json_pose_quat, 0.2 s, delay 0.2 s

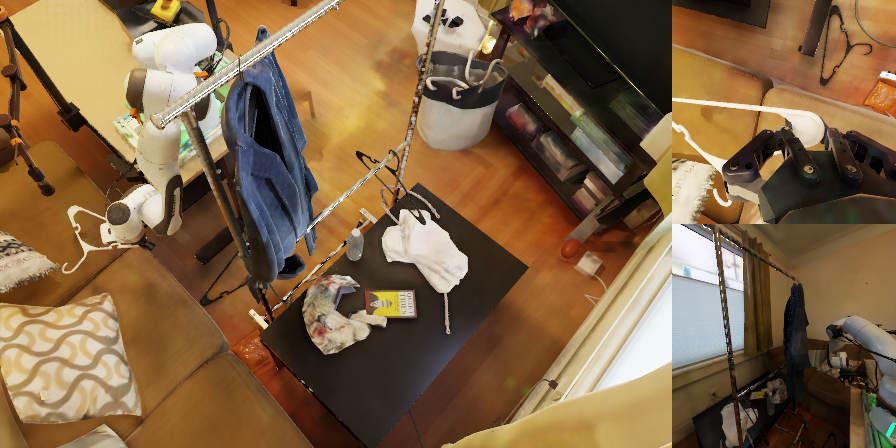R 194 -454 183, -24 0 -97, 94 27 -23, 38. Camera 1218 -478 1825, -33 31 -89, 69 72 0
{"arm": {"position": [0.194, -0.454, 0.183], "rotation": [0.096, -0.602, -0.790, 0.071], "gripper": 0.038}}

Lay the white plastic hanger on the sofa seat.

{"arm": {"position": [0.164, -0.468, 0.054], "rotation": [0.139, -0.660, -0.729, 0.113], "gripper": 0.000}}
